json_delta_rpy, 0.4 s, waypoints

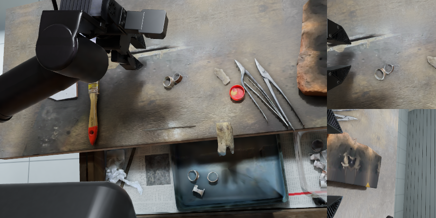R 365 -339 145, 76 22 -61, 25 -97 -3, 103. L 449 137 71, 1 1 -100, -100 9 -1, 39. Camera 142 -202 869, 20 31 -93, 6 -95 -30

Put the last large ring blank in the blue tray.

{"left": {"position": {"x": -50.6, "y": -55.6, "z": -24.3}, "rotation": {"roll": -0.7, "pitch": 0.8, "yaw": 9.8}, "grip": 0.39}}
